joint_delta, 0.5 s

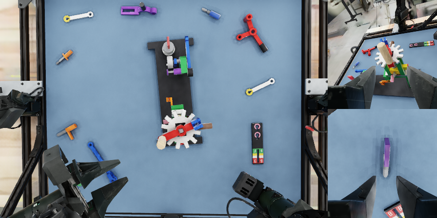R joints 51 105 66 -49 -1 -6, -257 -260 47, -5 3 -100, 52 85 0, 24. L joints -41 87 82 -45 -57 -20, -123 101 317, 41 -82 -41, -89 -26 -38, 38. Camera 4 2 697, -2 3 -100, 0 -100 -3

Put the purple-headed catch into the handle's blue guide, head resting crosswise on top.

R499513485529500499499 L500500500500500500501
